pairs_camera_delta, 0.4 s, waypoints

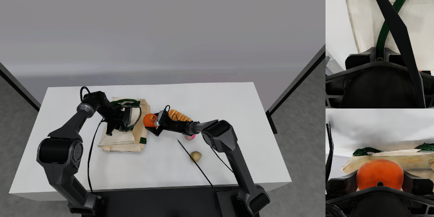R -65 72 1040, -85 -11 51, -40 78 -49, 77. L -192 90 892, 25 55 80, 23 -83 50, 15. Camera 987, 0 -54 -84

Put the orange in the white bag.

R: position x=-53 y=-9 z=+11 rotation rx=+1.1 ry=-4.3 rz=+2.2 grip=-12 | L: position x=+0 y=+0 z=+0 grip=-15
